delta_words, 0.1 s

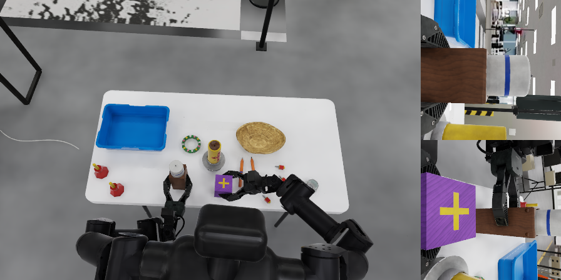R 63 1238 376, -87 50 6, 7 0 100, 73. L -120 1205 416, 7 -1 100, 100 -1 -7, 65. Camera 1298, 1 90 44, 100 -1 0

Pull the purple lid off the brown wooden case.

R left 1 down 1 near 1 tipaway 0 close 14 L left 2 down 2 tipaway 0 close 14
